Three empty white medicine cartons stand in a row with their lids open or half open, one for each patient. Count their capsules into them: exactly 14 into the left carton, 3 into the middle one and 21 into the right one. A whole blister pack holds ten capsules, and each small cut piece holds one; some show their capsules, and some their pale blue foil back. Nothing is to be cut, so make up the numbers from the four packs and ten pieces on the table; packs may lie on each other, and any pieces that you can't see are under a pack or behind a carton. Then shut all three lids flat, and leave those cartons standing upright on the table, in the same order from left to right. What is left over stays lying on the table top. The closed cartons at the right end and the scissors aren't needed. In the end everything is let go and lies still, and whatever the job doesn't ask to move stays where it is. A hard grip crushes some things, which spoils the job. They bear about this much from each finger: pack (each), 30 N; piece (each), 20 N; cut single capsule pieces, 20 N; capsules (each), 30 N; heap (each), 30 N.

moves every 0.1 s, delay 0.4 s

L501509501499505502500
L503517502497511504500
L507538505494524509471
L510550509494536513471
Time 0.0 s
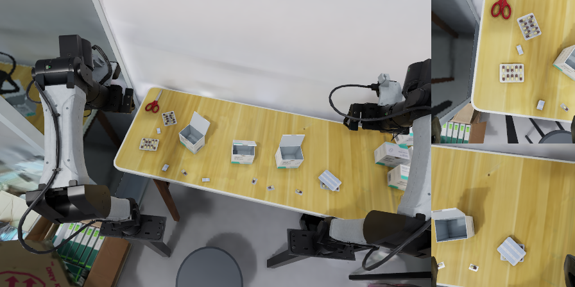C559 R605643352502588547600502493098 L429645365505590544600498493098

L512563513493546515483
L512566516494552515500
L512568519495555514500
L512570520496558512500
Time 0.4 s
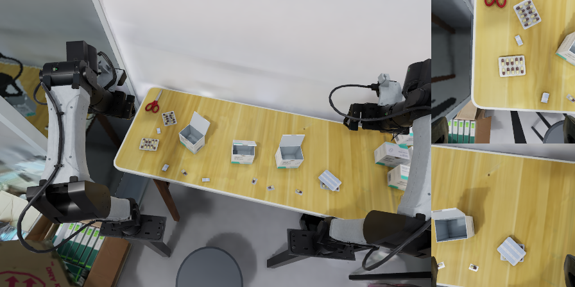C559 R605643352502588547600502493098 L431656364507593535597502476070

L512570520497559509500
L512570520498560507500
L513568519498559504500
L515566518498558501500
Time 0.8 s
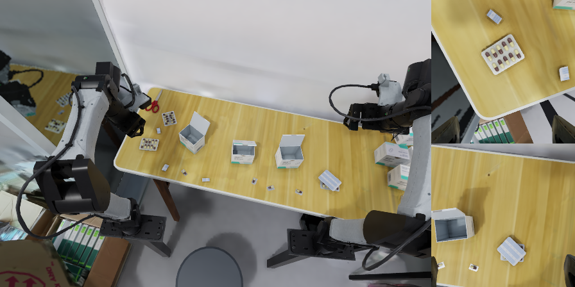C559 R605643352502588547600502493098 L435680366510598518572506431070

L513551515500548499500
L511538511500538497500
L508518507502524497500
L507508504501514497500
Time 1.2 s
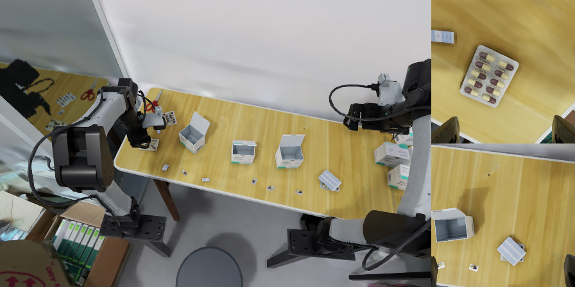C559 R605643352502588547600502493098 L438703369511599503524501403070

L507503500500508497500
L507502497499504497500
L507502496498503497500
L507502496498502497500
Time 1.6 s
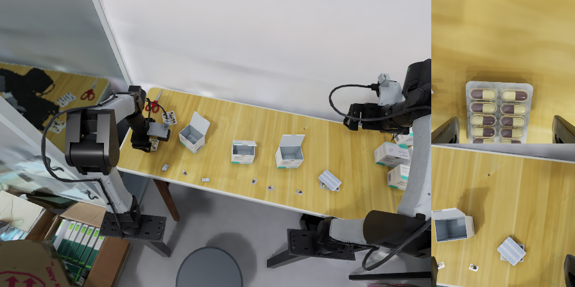C559 R605643352502588547600502493098 L439712373511599501495502400070

L506502495497501497500
L504502495497501497500
L502502496498500498500
L501501497
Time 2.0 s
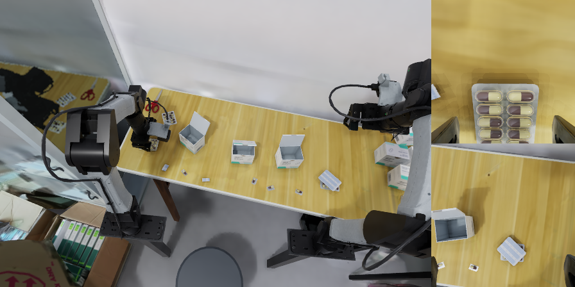C559 R605643352502588547600502493098 L439712374512599502492503400070

L500500498
L499500498
L499500498
hold
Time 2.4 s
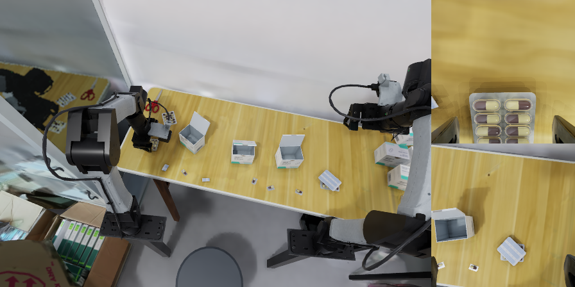C559 R605643352502588547600502493098 L441712373514599501491502400070

hold
hold
hold
hold
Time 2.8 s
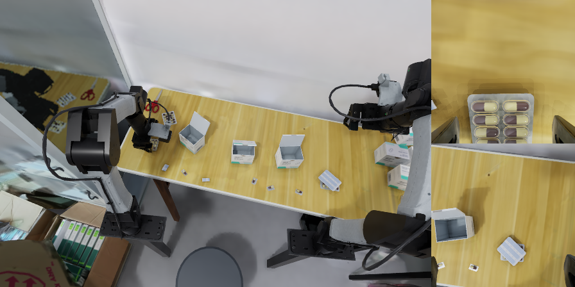C559 R605643352502588547600502493098 L441712373515599500491501400070

L502499503500500499500
L505500504
L505503504
L505506505
L504510505
L504512506
L503511505
L503508505
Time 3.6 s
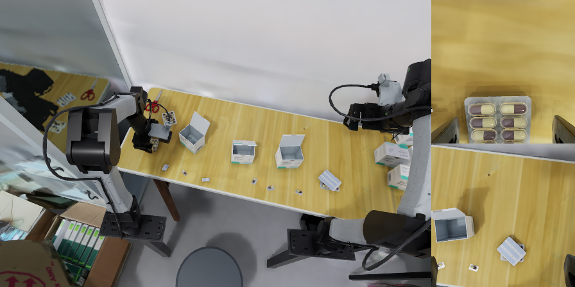C559 R605643352502588547600502493098 L441713372515599499491500400070

L503505506
L503503506
L503503505501499499495
L502503504501499499495
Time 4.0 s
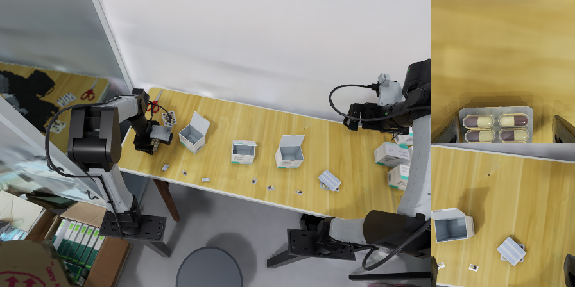C559 R605643352502588547600502493098 L442716372515599498491500400070

L502502504501499499494
L502502504501499499494
L501501502500499500494
L501500502500500500494
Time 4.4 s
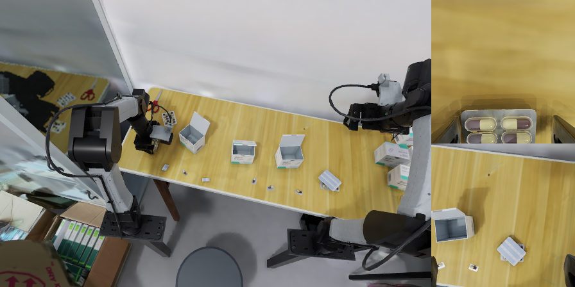C559 R605643352502588547600502493098 L442716373515599499491500400066

L500499501500500500494
L500499501500500500494
L499499501501500500494
hold
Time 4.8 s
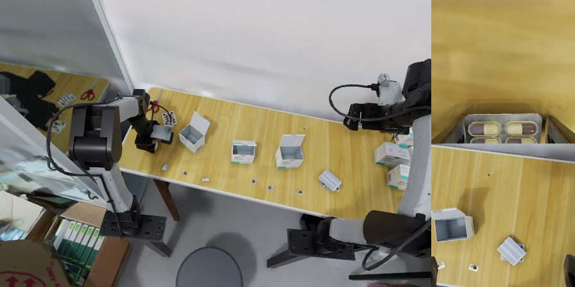C559 R605643352502588547600502493098 L442717373516599499492500400058

hold
hold
hold
L500499501500500500495
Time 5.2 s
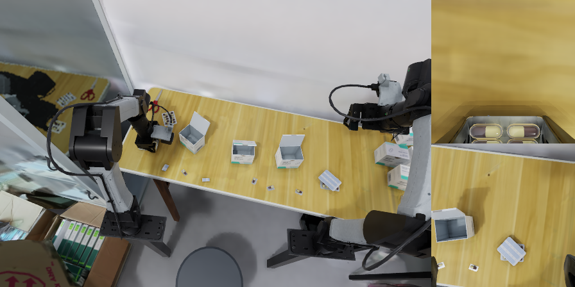C559 R605643352502588547600502493098 L443717373516599499492500400052

L500499501500500500507
hold
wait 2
L500493501
L500488500
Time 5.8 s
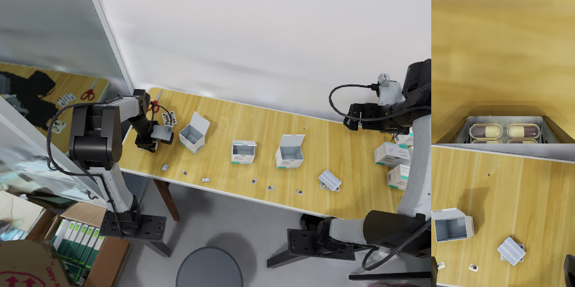C559 R605643352502588547600502493098 L443717373516599499492501400052

L501471501503496497500
L502455500506492495500
L506434501513482488500
L509420503518474481500
L517414503519469475500
L525417501517469471500
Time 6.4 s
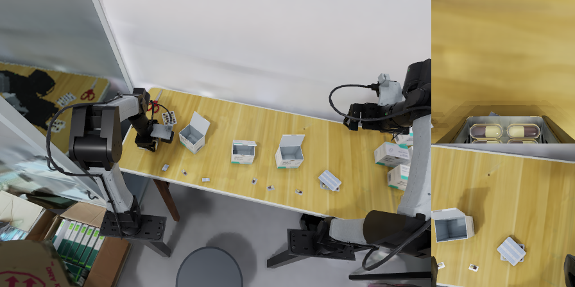C559 R605643352502588547600502493098 L443713373518598500493502400052

L541428502513470468500
L552435504512471465500
L566455509512472461500
L574472512512473458500
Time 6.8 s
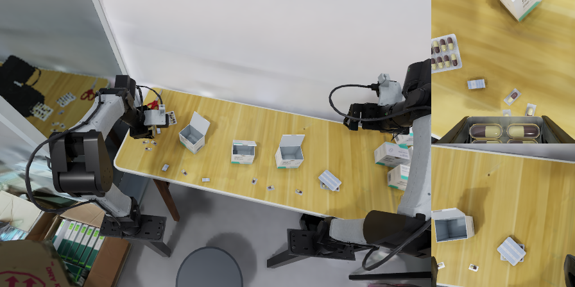C559 R605643352502588547600502493098 L446687375532590528521522405052

L568497517512473457500
L560509525513473457500
L538507529515476464500
L523495532517479470500
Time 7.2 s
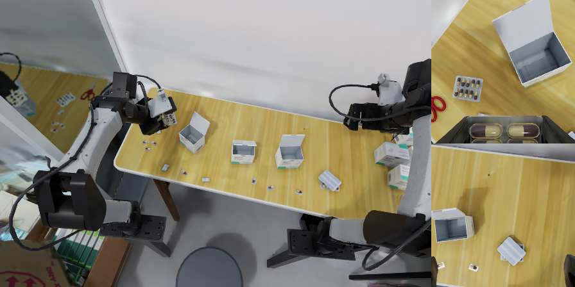C559 R605643352502588547600502493098 L465674372550573546550519416052

L511478532518484479500
L505470528517489486500
L502469521515493491500
L500477515511495494500
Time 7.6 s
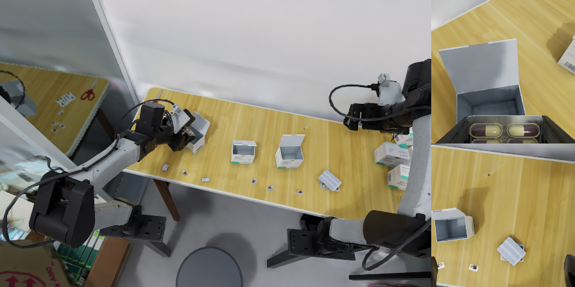C559 R605643352502588547600502493098 L481688371560558556568500427052

L499484510508496497500
L499488508507497498500
L499490506506498499500
L499492504505499499500
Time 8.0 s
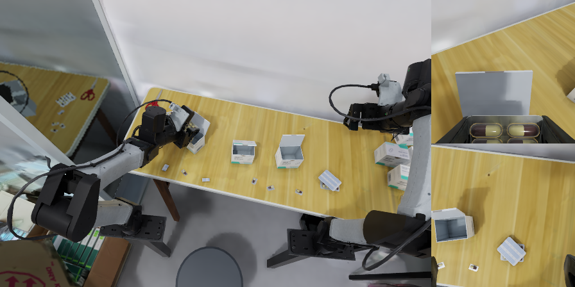C559 R605643352502588547600502493098 L482684376561546565574498432052

L500495502503499499500
L500497501
hold
hold
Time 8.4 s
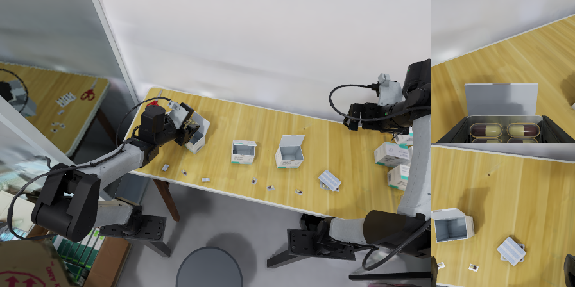C559 R605643352502588547600502493098 L482682378560542568575500434052

hold
hold
L501504500
L501507502
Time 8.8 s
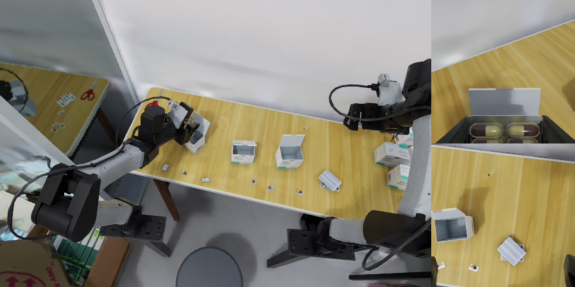C559 R605643352502588547600502493098 L482681379560541569576500435052

L501517503
L501525504
L500532502
L500531502
L500525502
L500520503503501499500
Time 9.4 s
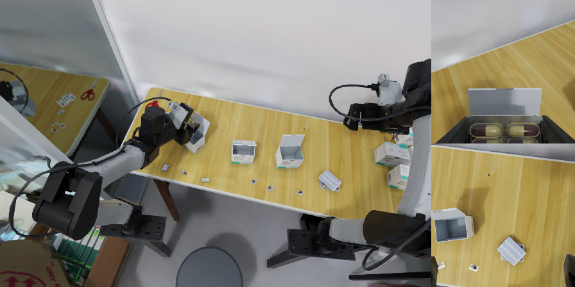C559 R605643352502588547600502493098 L482685379560541569576500435052

L500512504503501499500
L501507504503501499500
L502501503503501499500
L502500502
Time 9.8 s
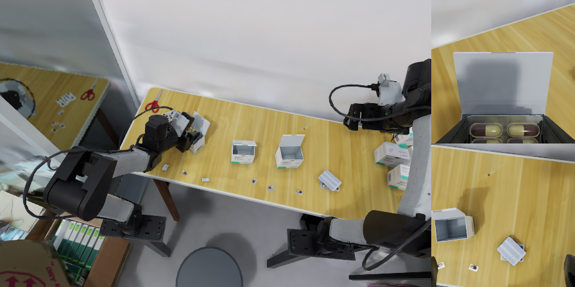C559 R605643352502588547600502493098 L481696378559544568576499435052

L501502500
L500504500
L499500500499501501514
L499495500499501501507
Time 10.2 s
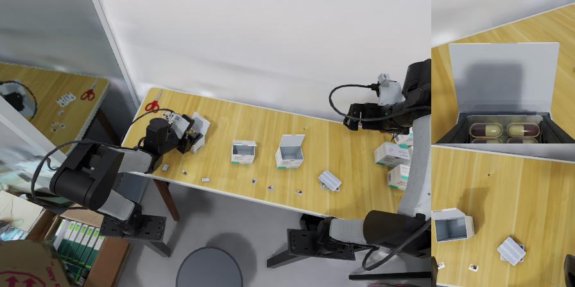C559 R605643352502588547600502493098 L482696379560541569576500435052

L498483500496502506500
L496471501495503510500
L482468506489507523494
L468480507482510534495
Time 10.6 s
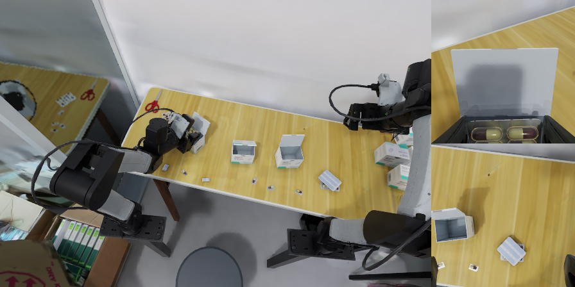C559 R605643352502588547600502493098 L482696379560541569576500435062

L446510504471514545494
L433536496463519550494
L424565489457523552494
L422575483454526551494
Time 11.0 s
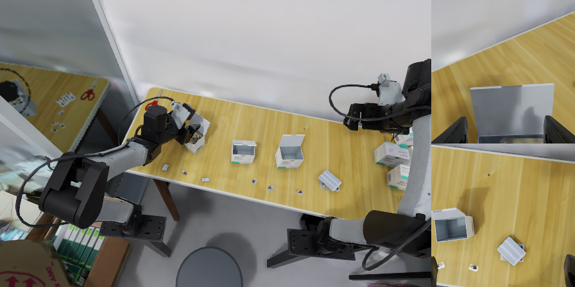C559 R605643352502588547600502493098 L479680385555547569574511433055

L435580476456528545494
L447578474458528539494
L463562474466523529500
L473545477474518522500
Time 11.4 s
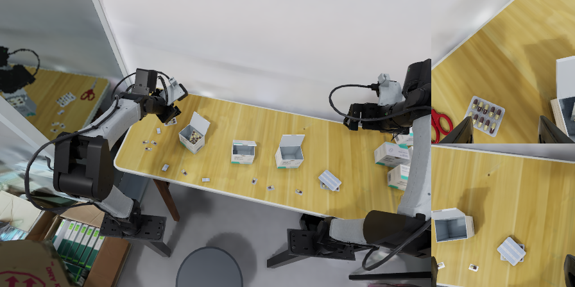C559 R605643352502588547600502493098 L459688395531584545557521421047

L483521480483512513500
L490506485489508508500
L494500488492505504500
L497500488493503502500
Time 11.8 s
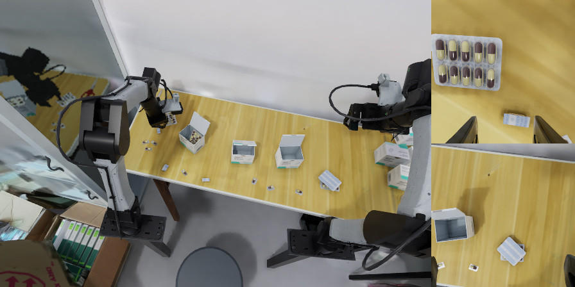C559 R605643352502588547600502493098 L446711393506599510533508406042

L498501487492503501500
L498501488492502501500
L499502489493502501500
L499503490494501501500
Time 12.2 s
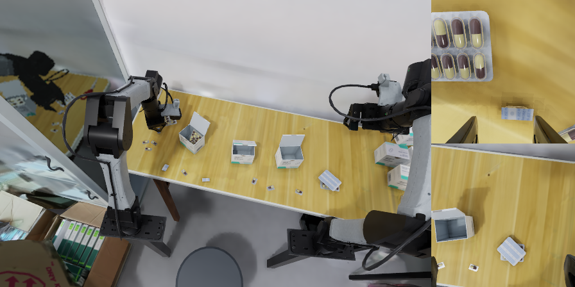C559 R605643352502588547600502493098 L444712393501600508528507404042

L499502491496500500500
L500501495
hold
hold
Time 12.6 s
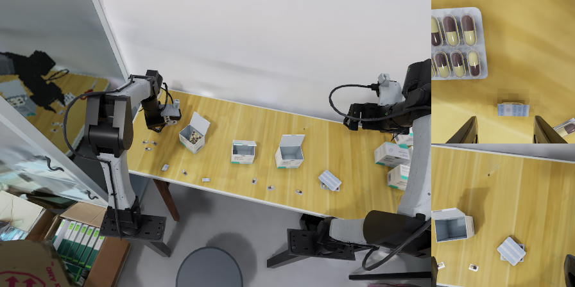C559 R605643352502588547600502493098 L444712391500600503526503404042

hold
hold
L501505502
L502510503500501500500
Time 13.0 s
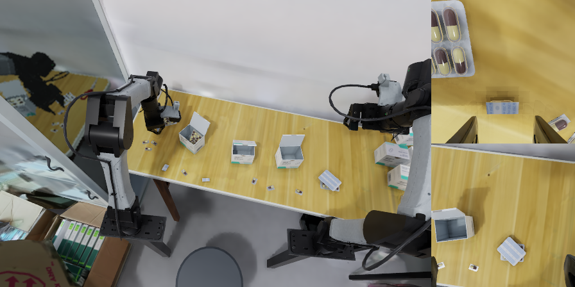C559 R605643352502588547600502493098 L444712390500600501526501403042

L502514503
L502516503
L501513502
L501510501
L501507500
L501506500
L501505500501500500495
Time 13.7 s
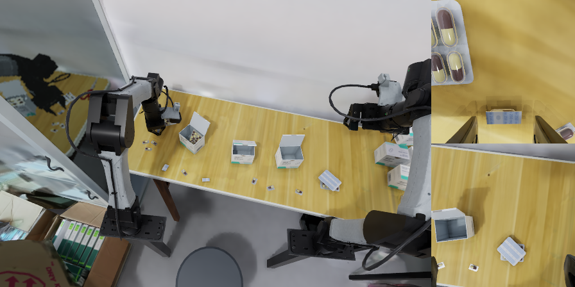C559 R605643352502588547600502493098 L444715390500600501526501403042

L501505499500500500495
L501504499500500500495
L501502500500500500495
L501501500500500500495
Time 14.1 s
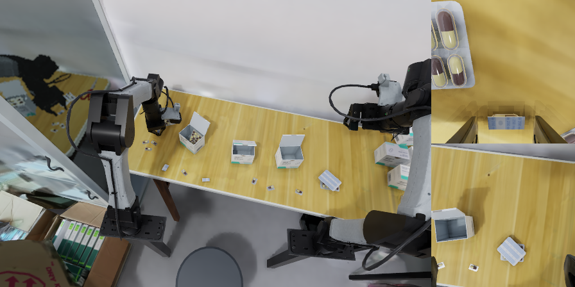C559 R605643352502588547600502493098 L444716391500600501526501403040

L501501499500500500495
L501501499500500500495
L500500499500500500495
L500499500500500500495
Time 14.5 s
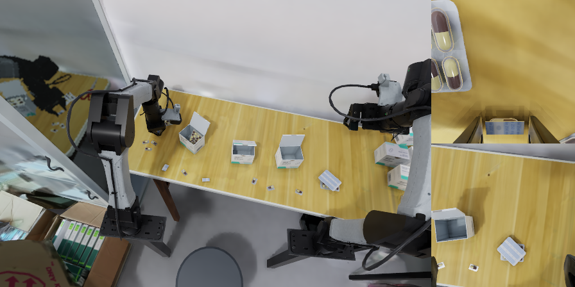C559 R605643352502588547600502493098 L444717390500600501526501403033

L500499501500500500495
L500499501500500500495
hold
hold
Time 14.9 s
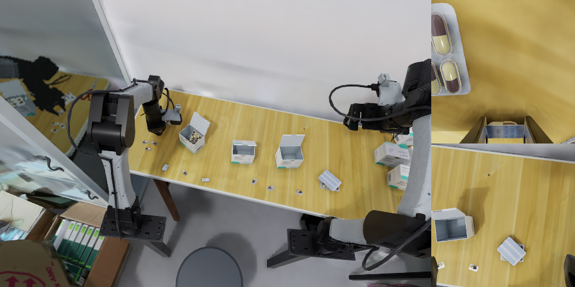C559 R605643352502588547600502493098 L444717390500600501526501403027

hold
L500499501500500500495
L500499501500500500508
hold
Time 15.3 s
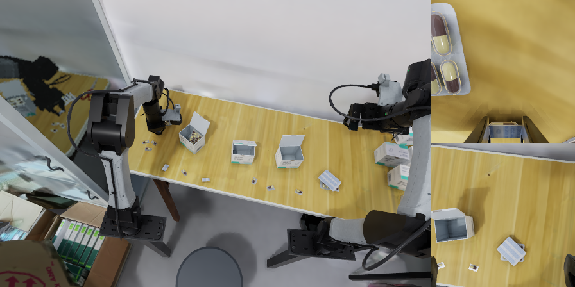C559 R605643352502588547600502493098 L444717390500600501526501403025

hold
hold
L500493500
L500488500
L502470499501499499500
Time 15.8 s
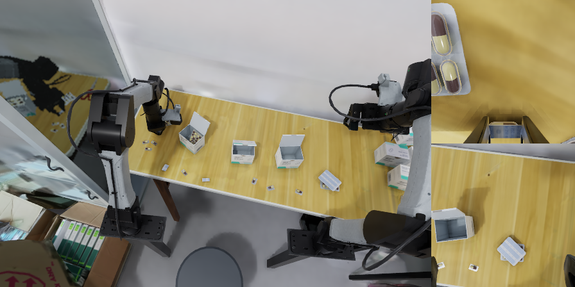C559 R605643352502588547600502493098 L444717390500600501526501403025

L504453499
L512434495503497498500
L521418491505494497500
L537419481506489494500
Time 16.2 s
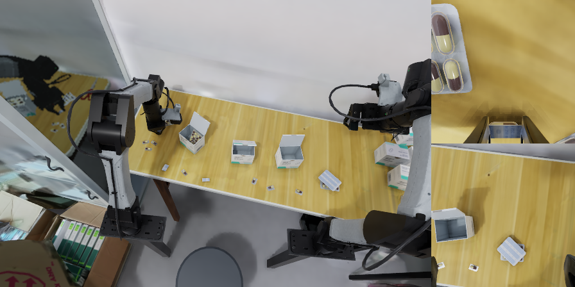C559 R605643352502588547600502493098 L444716390500600500526500403025

L548428474507484491500
L560455466507477487500
L566475465508470483500
L562499469509464478500
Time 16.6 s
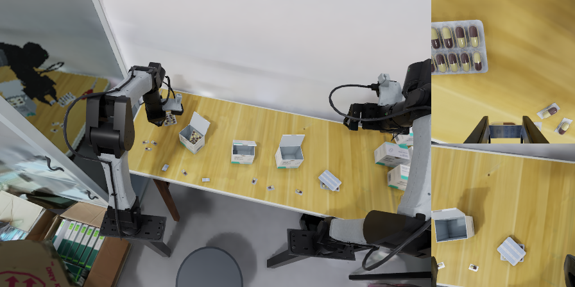C559 R605643352502588547600502493098 L449697392501600506528505404025

L555511480511460475500
L539511497512463476500
L527504510513469478500
L518494518513478483500
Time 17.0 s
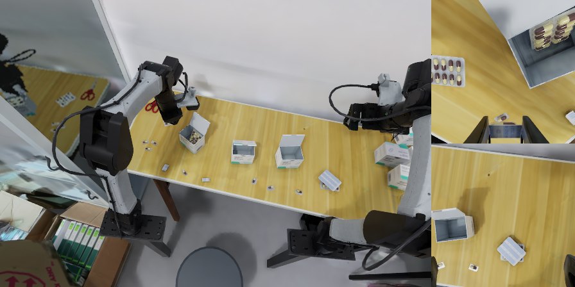C559 R605643352502588547600502493098 L469688378510599511545506411025

L512488517511487488500
L508486514509492491500
L506487510508496494500
L504488506507497495500
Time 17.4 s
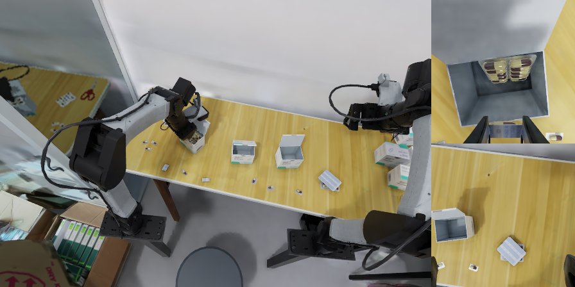C559 R605643352502588547600502493098 L477695373520596520570501428025

L503488505506498496500
L502490504505499497500
L502494503503499498500
hold
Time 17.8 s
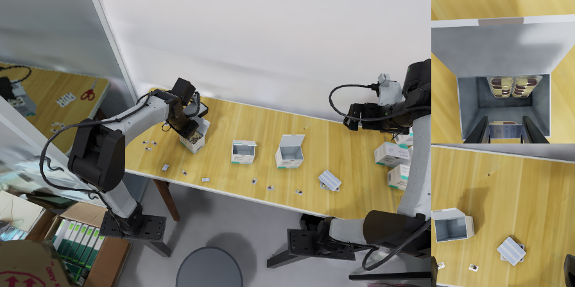C559 R605643352502588547600502493098 L479695376522594525574500433025

hold
hold
hold
hold
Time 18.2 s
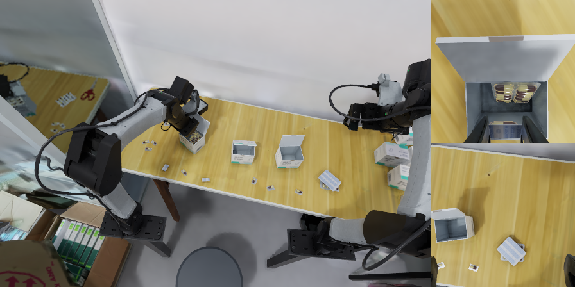C559 R605643352502588547600502493098 L479692377525592530575501434025

L501505500
L501509501
L503518502
L504525504
L504527505
L504528506
L502522506
